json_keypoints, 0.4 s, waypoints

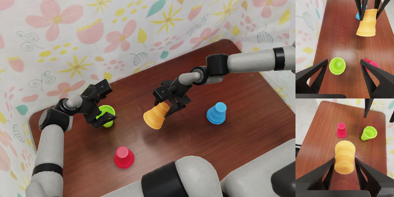R 371 26 178, -7 62 -78, 98 17 5, 54. L 463 190 180, 0 -68 -73, -100 2 -1, 90. Camera 24 261 969, 45 -23 -87, -46 -89 0
{"right": {"points": [378.7, -48.5, 271.5, 334.3, 19.6, 175.7, 407.5, 32.3, 179.7]}, "left": {"points": [462.9, 271.8, 267.9, 407.8, 190.8, 179.6, 517.4, 189.1, 180.8]}}

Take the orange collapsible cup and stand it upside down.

{"right": {"points": [342.7, 29.7, 269.0, 306.4, 45.8, 150.7, 372.2, 64.9, 153.0]}, "left": {"points": [489.3, 269.1, 265.9, 434.2, 231.0, 152.1, 544.2, 228.9, 152.7]}}
